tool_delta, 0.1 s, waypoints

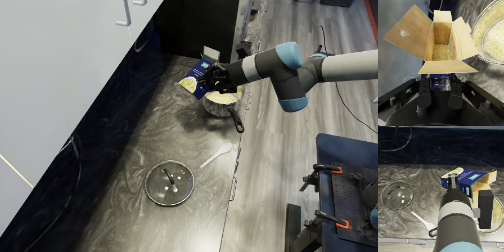R 55 608 669, -78 58 24, 60 80 -2, 38. Camera 836, 0 78 63, 100 0 0

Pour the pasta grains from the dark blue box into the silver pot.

R459466557468517452462
